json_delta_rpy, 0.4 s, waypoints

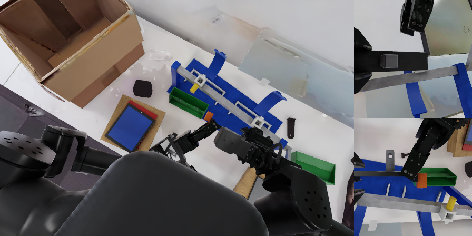R 321 -117 282, 33 26 -91, 94 0 34, 32. L 327 -27 225, 85 -49 20, 27 9 -96, 32. Camera 159 20 966, 17 9 -98, 47 -88 0

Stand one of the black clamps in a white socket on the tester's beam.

{"right": {"position": {"x": 0.0, "y": 0.1, "z": 0.0}, "rotation": {"roll": 0.0, "pitch": -0.1, "yaw": 0.0}}, "left": {"position": {"x": 7.4, "y": -0.1, "z": 6.6}, "rotation": {"roll": 0.4, "pitch": -4.0, "yaw": -0.5}, "grip": 0.00}}
